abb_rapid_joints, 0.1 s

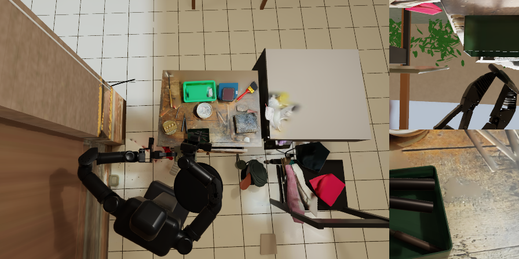R joints 86 -164 -88 -93 -159 -63 -74, 605 -30 88, 55 -6 -83, -81 -28 -52, 24. L joints 98 106 66 -126 152 4 -25, 410 64 66, 46 -89 0, 0 0 100, 4. Camera 393 -97 1499, 16 8 -98, 44 -90 0
T_ROB_R: MoveAbsJ [86.4,-164.4,-87.7,-92.5,-159.1,-63.2,-73.6], vmax, fine, tool0;
T_ROB_R: g_MoveTo 23.9;
T_ROB_L: MoveAbsJ [97.8,105.7,66.2,-125.8,152.1,3.8,-25.0], vmax, fine, tool0;
T_ROB_L: g_MoveTo 3.6;

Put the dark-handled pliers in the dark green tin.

T_ROB_R: MoveAbsJ [86.7,-164.3,-87.6,-92.3,-159.0,-62.2,-72.7], vmax, fine, tool0;
T_ROB_R: g_MoveTo 0.0;
T_ROB_L: MoveAbsJ [98.1,105.6,65.9,-126.5,151.6,3.0,-25.1], vmax, fine, tool0;
T_ROB_L: g_MoveTo 0.0;
